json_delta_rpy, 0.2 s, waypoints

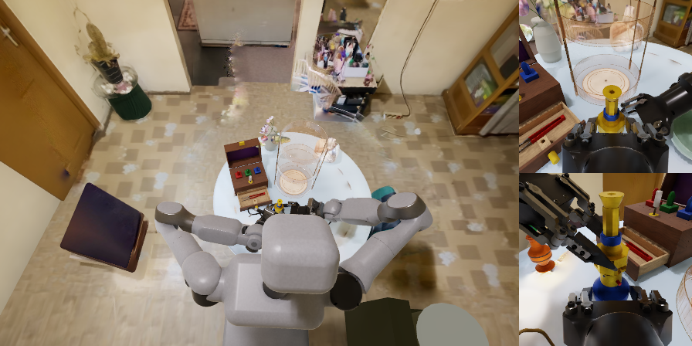R 394 -32 33, 14 82 -56, 99 -17 0, 58. L 396 -34 106, 70 -34 -63, -44 -90 1, 43. Camera -93 43 1331, 48 2 -88, 5 -100 0

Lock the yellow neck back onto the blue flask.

{"right": {"position": {"x": -0.1, "y": -0.2, "z": 0.0}, "rotation": {"roll": 0.0, "pitch": -0.1, "yaw": 0.0}, "grip": 0.20}, "left": {"position": {"x": -0.8, "y": 0.3, "z": -2.3}, "grip": 0.00}}
